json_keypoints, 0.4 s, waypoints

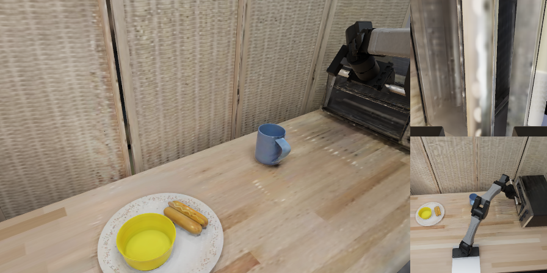R 353 -429 196, 2 -82 -58, 0 -58 82, 19. Camera -2 468 497, 71 -48 -52, -55 -84 2
{"arm": {"points": [350.8, -331.3, 265.4, 353.5, -418.1, 180.3, 353.4, -440.5, 212.0]}}

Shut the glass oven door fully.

{"arm": {"points": [349.1, -349.7, 263.9, 348.2, -447.2, 192.3, 348.7, -462.3, 219.7]}}
